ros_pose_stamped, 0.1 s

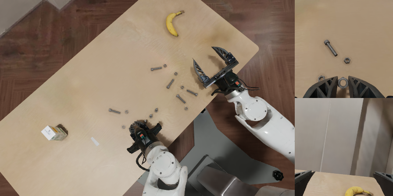R 504 -234 182, 99 -9 11, -10 -98 16, 79. L 508 127 72, 76 -8 -65, -8 -100 4, 12. Camera 409 138 892, 17 -15 -97, -69 -73 -1
right_pose: {position: {x: 0.5036, y: -0.2336, z: 0.1825}, orientation: {x: 0.668, y: 0.026, z: 0.738, w: 0.094}}
right_gripper: {position: 0.0792}
left_pose: {position: {x: 0.5076, y: 0.1269, z: 0.0721}, orientation: {x: 0.907, y: -0.027, z: 0.419, w: 0.034}}
left_gripper: {position: 0.0122}

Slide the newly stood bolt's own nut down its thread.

left_pose: {position: {x: 0.4794, y: 0.0976, z: 0.0717}, orientation: {x: 0.889, y: -0.068, z: 0.450, w: 0.041}}
left_gripper: {position: 0.0060}
